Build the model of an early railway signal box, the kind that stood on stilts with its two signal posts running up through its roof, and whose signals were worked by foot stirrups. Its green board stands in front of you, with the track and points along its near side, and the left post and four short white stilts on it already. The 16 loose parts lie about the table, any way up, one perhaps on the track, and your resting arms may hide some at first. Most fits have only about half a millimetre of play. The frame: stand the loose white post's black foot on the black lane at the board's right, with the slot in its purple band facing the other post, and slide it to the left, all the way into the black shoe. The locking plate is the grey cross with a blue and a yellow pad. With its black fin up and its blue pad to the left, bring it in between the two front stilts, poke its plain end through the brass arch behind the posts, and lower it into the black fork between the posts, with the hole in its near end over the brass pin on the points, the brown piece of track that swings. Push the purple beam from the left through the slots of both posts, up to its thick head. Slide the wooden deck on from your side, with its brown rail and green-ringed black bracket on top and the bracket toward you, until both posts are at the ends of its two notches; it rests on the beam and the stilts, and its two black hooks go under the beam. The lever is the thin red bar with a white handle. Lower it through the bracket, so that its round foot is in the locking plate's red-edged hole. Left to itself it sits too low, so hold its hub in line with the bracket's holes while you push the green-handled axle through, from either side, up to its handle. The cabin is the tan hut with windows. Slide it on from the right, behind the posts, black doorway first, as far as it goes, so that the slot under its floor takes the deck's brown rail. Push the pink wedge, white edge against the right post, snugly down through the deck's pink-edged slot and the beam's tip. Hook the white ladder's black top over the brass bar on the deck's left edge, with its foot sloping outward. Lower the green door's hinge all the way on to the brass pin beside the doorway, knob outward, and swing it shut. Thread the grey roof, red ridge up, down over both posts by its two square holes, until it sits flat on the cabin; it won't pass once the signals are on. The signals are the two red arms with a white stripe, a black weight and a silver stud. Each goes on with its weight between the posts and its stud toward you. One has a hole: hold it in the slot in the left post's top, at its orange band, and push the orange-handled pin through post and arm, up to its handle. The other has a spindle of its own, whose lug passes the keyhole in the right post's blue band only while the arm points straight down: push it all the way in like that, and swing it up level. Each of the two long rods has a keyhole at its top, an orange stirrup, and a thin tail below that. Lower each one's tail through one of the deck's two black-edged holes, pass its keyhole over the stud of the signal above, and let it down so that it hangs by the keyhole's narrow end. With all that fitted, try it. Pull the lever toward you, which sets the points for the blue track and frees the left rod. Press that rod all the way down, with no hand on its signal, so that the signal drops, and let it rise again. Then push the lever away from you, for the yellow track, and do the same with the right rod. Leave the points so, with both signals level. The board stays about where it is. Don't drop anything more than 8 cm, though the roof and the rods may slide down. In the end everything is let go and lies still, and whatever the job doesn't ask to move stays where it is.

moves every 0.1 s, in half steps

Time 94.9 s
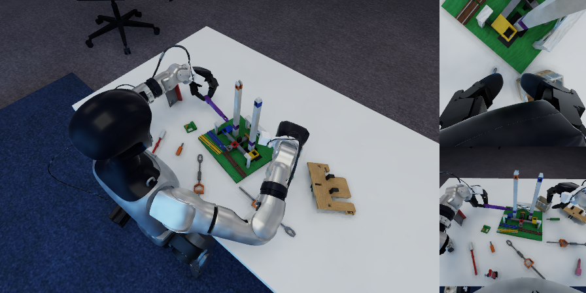C553 R544669378492596526522476595022e520650309 L487676444514594469587503550015e431648404

R573526477487510452500 L512522530524482505490
R572524474486508451500 L515524514517486506490
R574522466486506451500 L510512507512492503490
R571520463486504451500 L502506505507496503490
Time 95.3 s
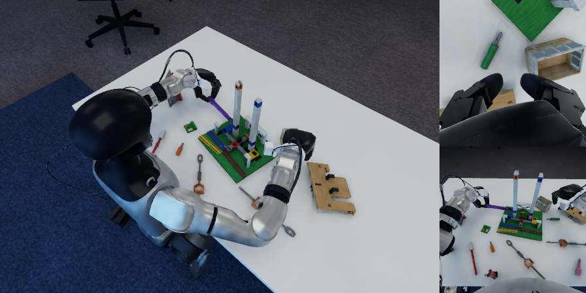C553 R556674374519597518518479596022e520649308 L489679446514597478583500555015e433649404

R572518457485502453500 L497500507
R570522451482502454500 L496500505
R570520442480500453500 L496500505
R567516439480498453500 L497500505
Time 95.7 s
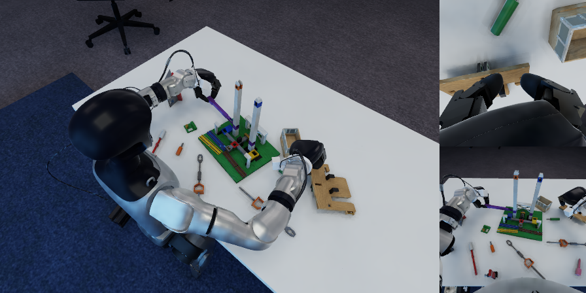C553 R567677366544589509512485598022e520648305 L489680446514597479583500556015e433650404

R560510435481496456500 L497500505
R550508442485494462500 L498498504
R542504449488496470500
R528500469492498480500
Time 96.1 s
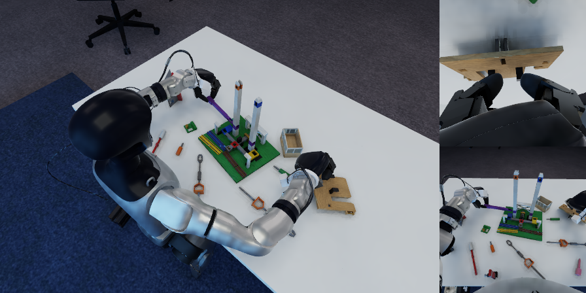C553 R574679357561579504505491599022e520647302 L489680446513597480583500556015e433650404

R523500471493500483500
R524500469493500483500
R524498467493500483500
R523496471494500484500
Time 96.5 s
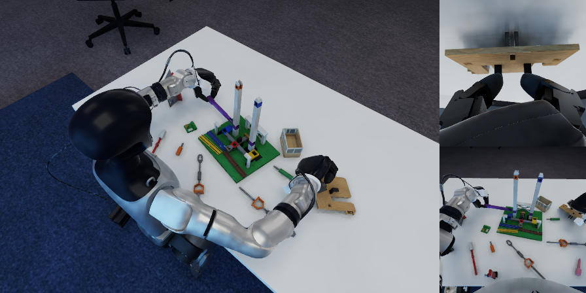C553 R576679354567575503501495600022e520646301 L489679446513597480583500556015e433649404

R520496472495502487500
R519496474495502487500
R519496474494502488500
R519498474494502488500
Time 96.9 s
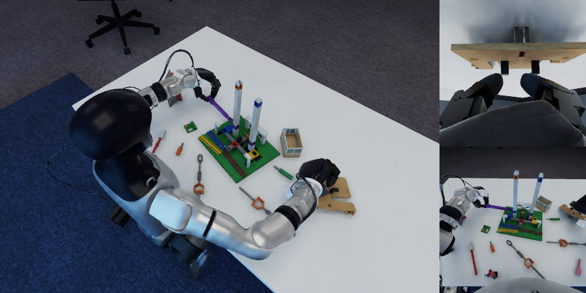C553 R578679352570571502500497600022e519646300 L489679446513597480583500556015e433649404

R517498477496502489500
R512496484499502493500
R511496485498504495500
R510496489
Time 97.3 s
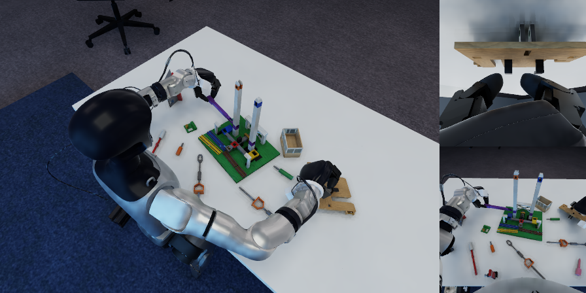C553 R579679351572570502499498600022e519646300 L489679446513597480583500556015e433649404

R510496489
R510496487
R509496491
R505496494
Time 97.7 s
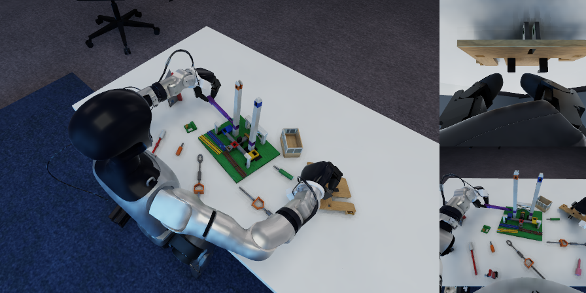C553 R580679349573569500501499600022e519646300 L489679446513597480583500556015e433649404

R504498497
hold
hold
hold
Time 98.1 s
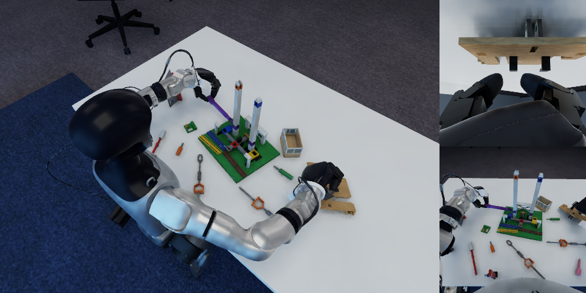C553 R580679349573568500501499600022e519646300 L489679446513597480583500556015e433649404

hold
L509500486
L517500475499498502490
L517500473
L515506474498498504490
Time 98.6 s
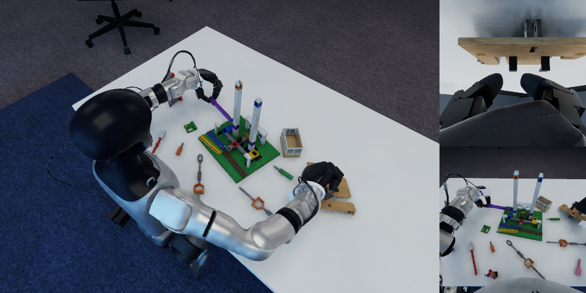C553 R580679349573568500501498600022e519646300 L490678444513597481582501558015e433650403

L514506476
L517506473
L522504468497506501490
L525504466496508500490
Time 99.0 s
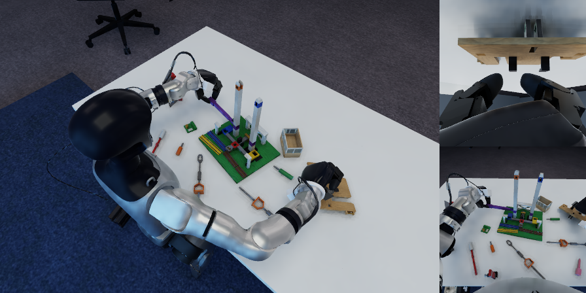C553 R580679349573568500501498600022e519646300 L490678443512598483579501561015e433650403

L524506467496510500490
L526504468496510500490
L525504466496510500490
L524504467496510498490
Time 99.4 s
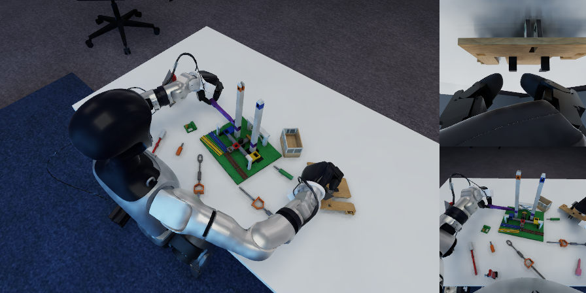C553 R580679349573568500501498600022e519646300 L491678441511598482579502561015e434651403

L523502471496510498490
L520504476496510498490
L517506477496510498490
L517506477496510498490
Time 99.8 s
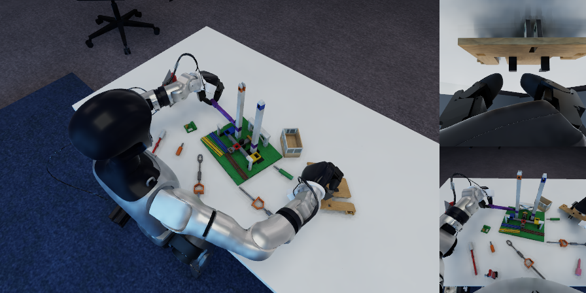C553 R580679349573568500501498600022e519646300 L492678441511598483579502561015e434651403

L517504477496510498490
L516504481496510498490
L511504485496508498490
L503504493
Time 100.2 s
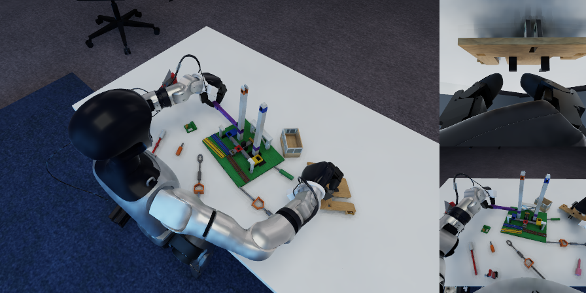C553 R580679349573568500501498600022e519646300 L494679438510598481582502557015e435651403

hold
hold
hold
hold
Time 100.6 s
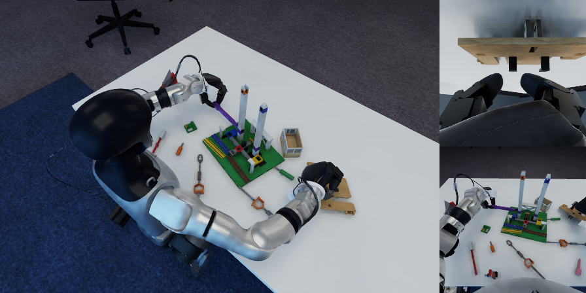C553 R580679349573568500501498600022e519646300 L494679438511598480582502557015e435651402

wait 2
L507500494501500503490
L517500488501502503490
L520500485500504504490
L516496490503504504490
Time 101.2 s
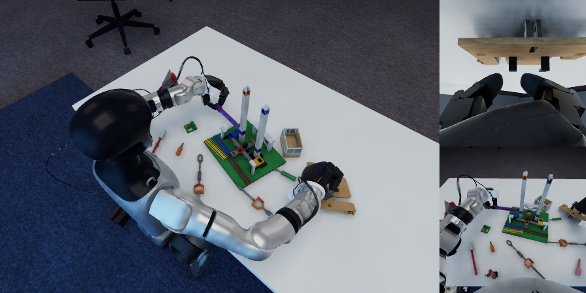C553 R580679349573568500501498600022e519646300 L496680436509597478583505556015e436652402

L512496493504504502490
L512496493505504503490
L515496492505504503490
L516496490505504504490
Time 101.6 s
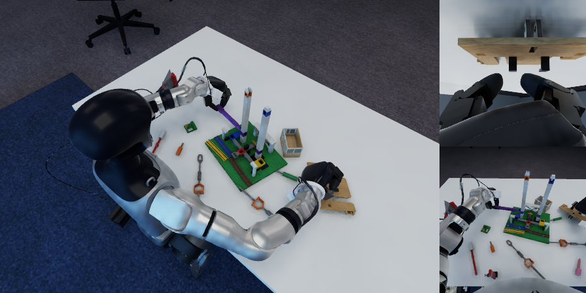C553 R580679349573568500501498600022e519646300 L498680435508597479584505555015e438651402

L516496490503504504490
L511496496
L507496499
L504494502
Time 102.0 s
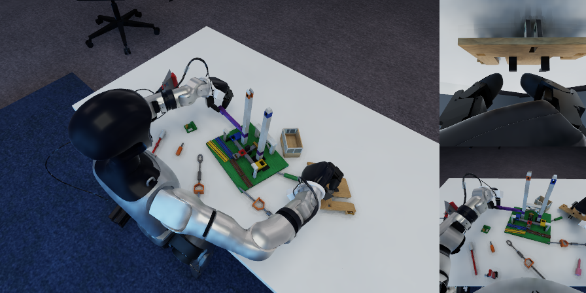C553 R580679349573568500501498600022e519646300 L499680433507597478584506554015e439651401

L504494502
L504494502
L504494502
L502496501
hold
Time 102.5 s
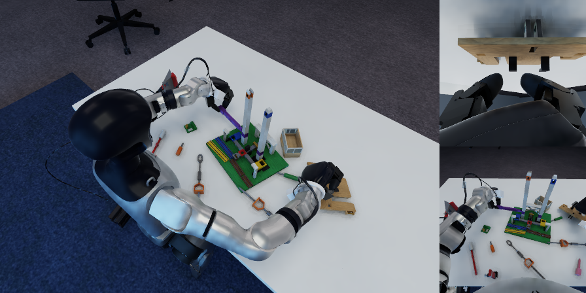C553 R580679349573568500501498600022e519646300 L500680433506598479584506553015e440651401

hold
hold
hold
L505498498502502501490
L510498494
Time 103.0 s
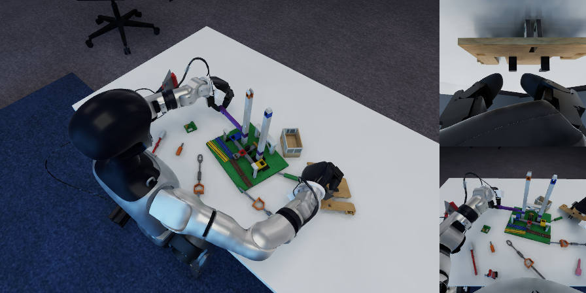C553 R580679349573568500501498600022e519646300 L500679433506598480585506553015e440651401

L514500489502504501490
L515502487501504503490
L515502487503506504490
L513502486503506504490
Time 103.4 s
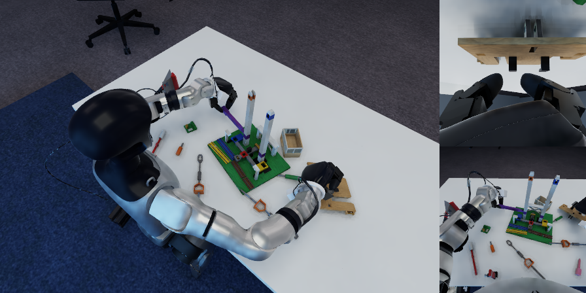C553 R580679349573568500501498600022e519646300 L503679431505598482586505551015e442650401

L506504492
L507506490
L509506486
L506504492
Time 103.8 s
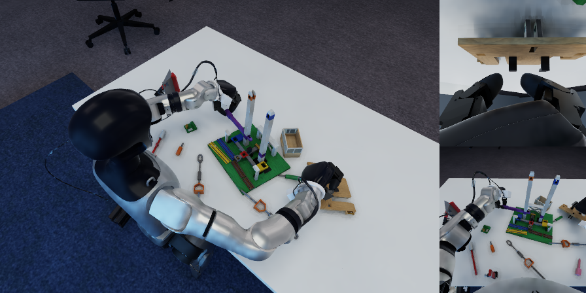C553 R580679349573568500501498600022e519646300 L506679427504598481588506547015e444651400

L498502504
L495502506501494503490
L492502507501492503490
L490502513503492504490
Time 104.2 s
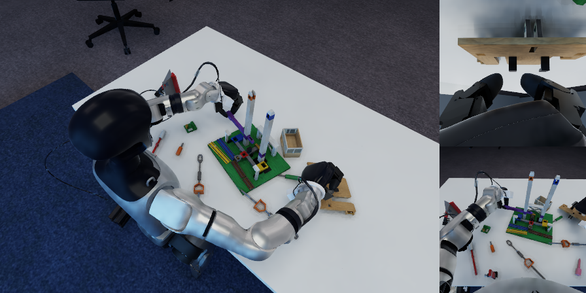C553 R580679349573568500501498600022e519646300 L507679426503598481588506546015e445651399

L489502515503494504490
L490502517503494504490
L490502517501494503490
L488504516501492503490
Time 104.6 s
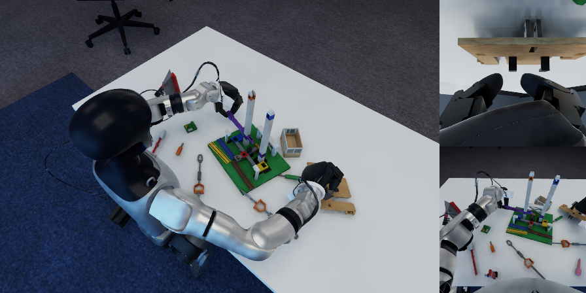C553 R580679349573568500501498600022e519646300 L507679426502598481588507547015e445650399

L489502515502494501490
L492502512
L495502506
L497502505
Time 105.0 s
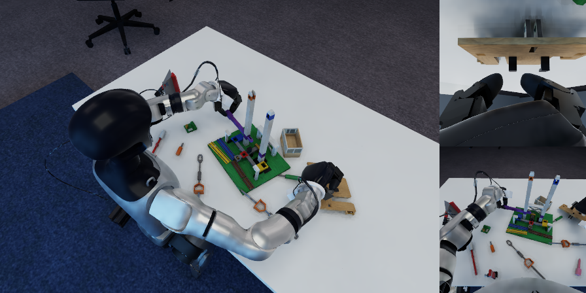C553 R580679349573568500501498600022e519646300 L506679427502598482587507548015e444650400

L498502504
hold
hold
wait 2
L497500505
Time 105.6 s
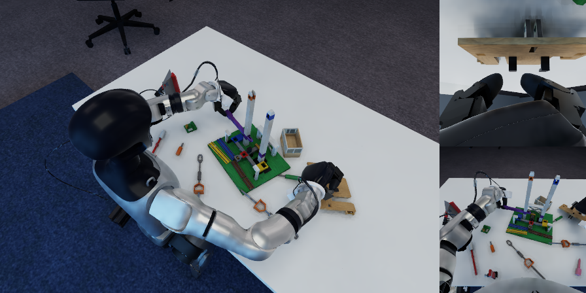C553 R580679349573568500501498600022e519646300 L506679427502598482587507548015e444650400

L493500510
L491500514
L494500508
hold
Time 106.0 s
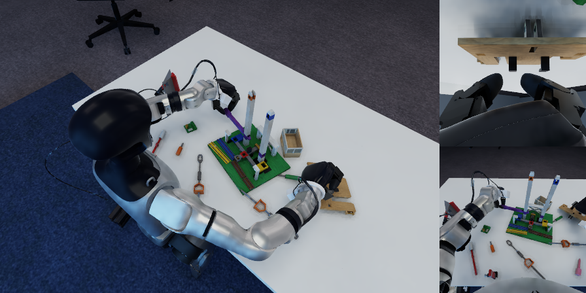C553 R580679349573568500501498600022e519646300 L505679430503598483587506549015e444650400

hold
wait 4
L505500494494502504490
L510502489492504507490
L511502485492504507490
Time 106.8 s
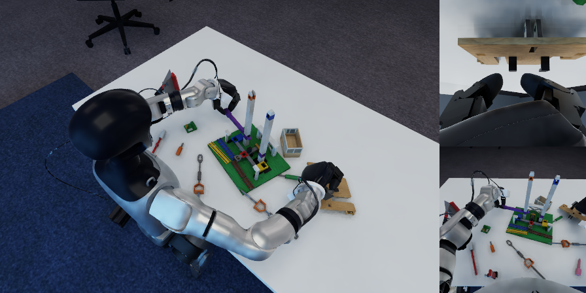C553 R580679349573568500501498600022e519646300 L505680429500598480587510548015e445649400

L514500485494504504490
L512500484
L513500482
L512498484
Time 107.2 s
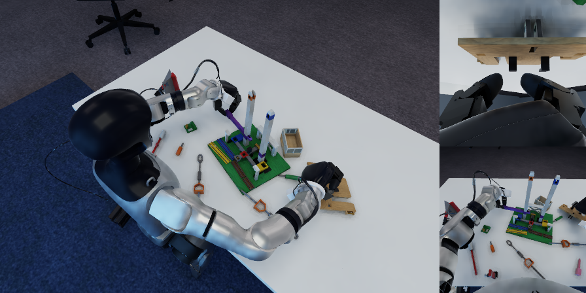C553 R580679349573568500501498600022e519646300 L506680428499597477586512549015e446649399

L511496485
L510496487
L510496487
L508496488
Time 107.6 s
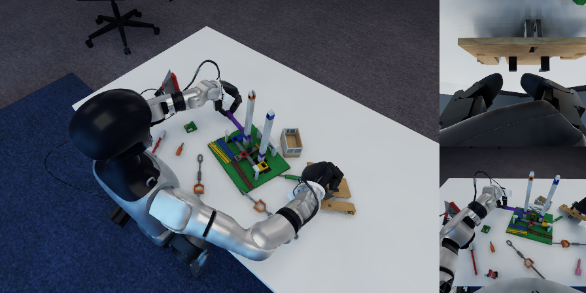C553 R580679349573568500501498600022e519646300 L507680428500597477587512548015e447649399

L507496490
L505498494
hold
hold
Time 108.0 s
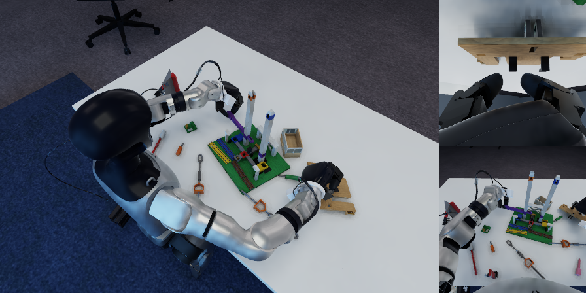C553 R580679349573568500501498600022e519646300 L508680426499597478588511547015e447649399

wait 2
L507500486
L514500476
L515500474
L517500475
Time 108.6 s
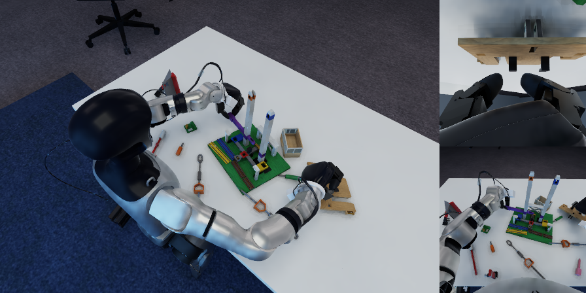C553 R580679349573568500501498600023e519646300 L509680424499597477587512548015e448649398

L517498473
L513500482
L508498488
L510498487
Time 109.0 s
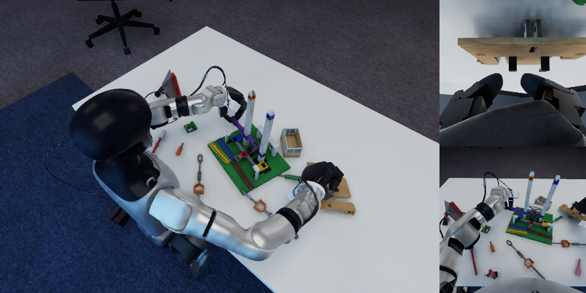C553 R580679349573568500501498600023e519646300 L511680420499597476587513547015e450650397

L510496487
L510498489
L507498490
L504498495
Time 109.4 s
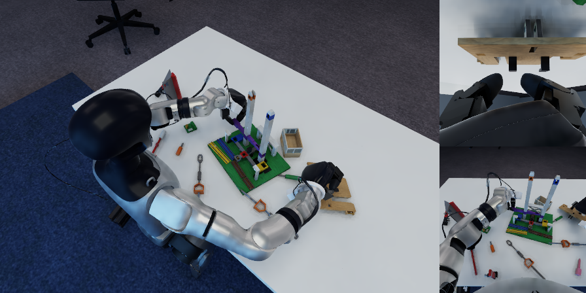C553 R580679349573568500501498600023e519646300 L512680418499597476588512547015e451650396

L503496499
hold
hold
hold
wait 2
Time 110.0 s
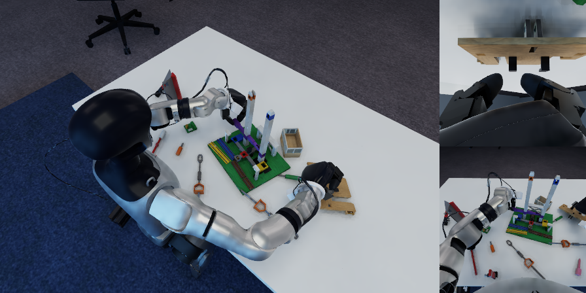C553 R580679349573568500501498600023e519646300 L513680417499597477588512547015e451650396

hold
hold
hold
L501500503503500504490
L501500503506502505490
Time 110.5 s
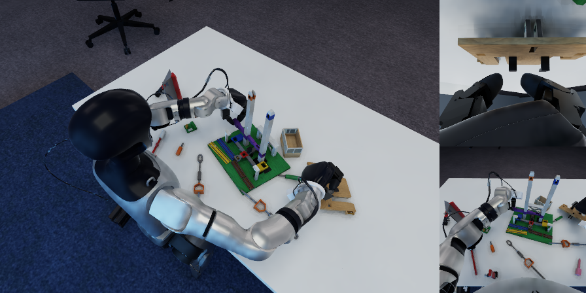C553 R580679349573568500501498600023e519646300 L513680417498598478588512546015e451650396

L500500504505500503490
L498502504
hold
hold
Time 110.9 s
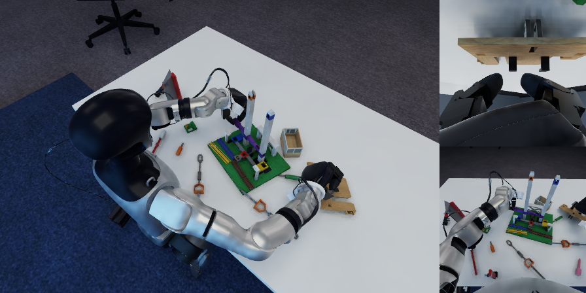C553 R580679349573568500501498600023e519646300 L513679417497598480588512546015e452650395

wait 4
L501502498
L503502493
L505502489
L508500484
L507500486
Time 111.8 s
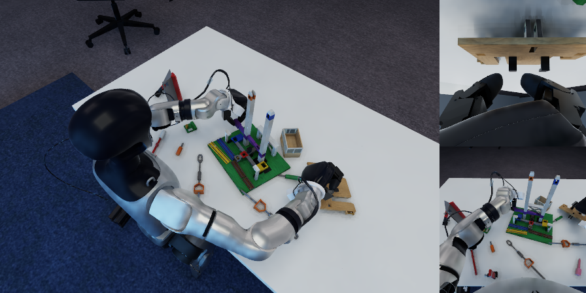C553 R580679349573568500501498600023e519646300 L514680417498598480587512547015e452650395

L504500491
L503500495
L503500495
L503500495
L503500495
L502500496
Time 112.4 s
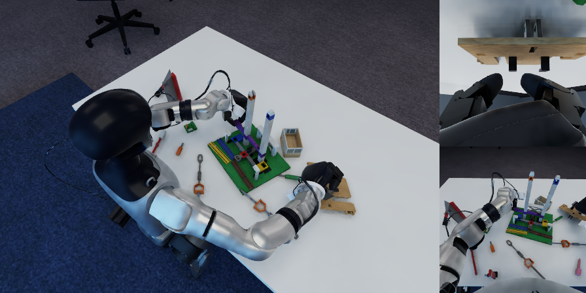C553 R580679349573568500501498600023e519646300 L514680416498598480587512547015e452650395

hold
hold
L503500493
L505500489
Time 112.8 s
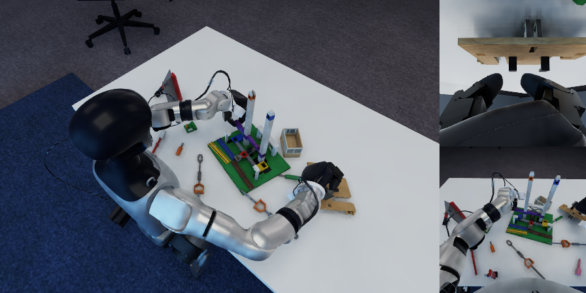C553 R580679349573568500501498600023e519646300 L514680415498598480588512547015e453650395

L506500487
L506500487
L509500486
L510500483502500501490
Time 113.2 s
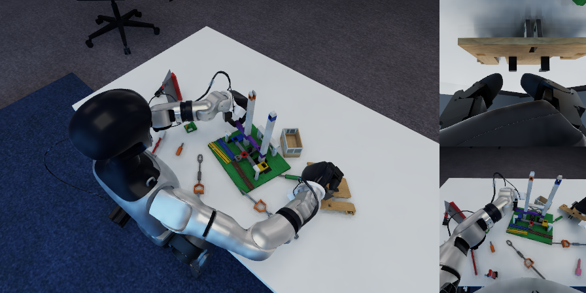C553 R580679349573568500501498600023e519646300 L514680415498598480586512549015e453650394

L510500483
L508500484
L506500487
L506500487
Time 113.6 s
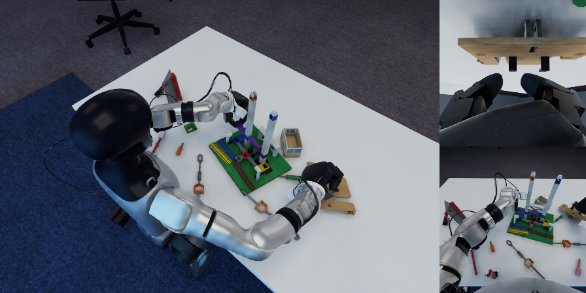C553 R580679349573568500501498600023e519646300 L515680415498598480586512550015e454650394

L506500487
L506500487
L505500489
L505500489
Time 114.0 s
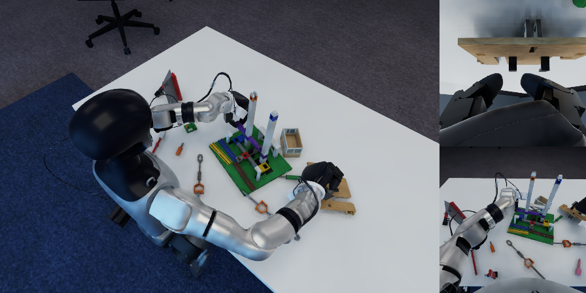C553 R580679349573568500501498600023e519646300 L515680414498598481586512550015e454650393

L504500491
L504500491
L503500493
L503500495
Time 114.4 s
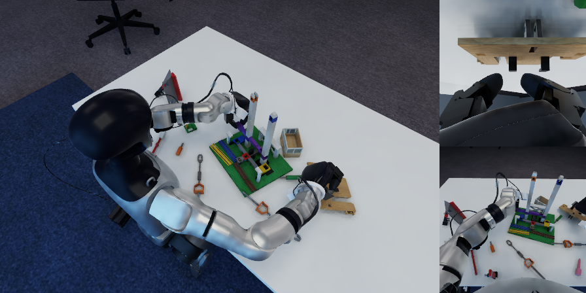C553 R580679349573568500501498600023e519646300 L515680414497598481586512549015e454650393

hold
hold
hold
R487498496508504515476
R473498492516508527476
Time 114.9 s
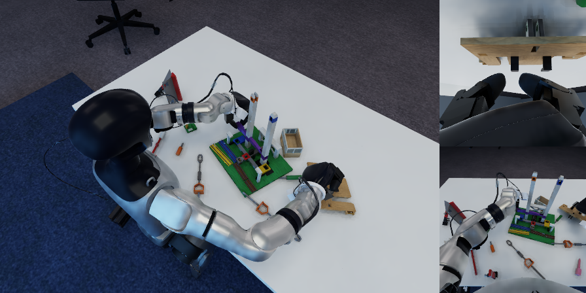C553 R579679348570571500503497600010e519646299 L516680413497598481587512549015e454650393

R464498492521510539485
R461498497524510542500
R461498497524512542500
R462498500522514542500
